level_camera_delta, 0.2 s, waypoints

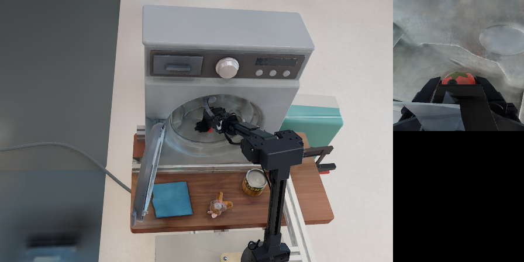R 121 781 638, -12 83 55, 90 -14 41, 39. Camera 922, 9 78 61, 99 -11 0

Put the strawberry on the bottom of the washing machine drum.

R500506505499501500489
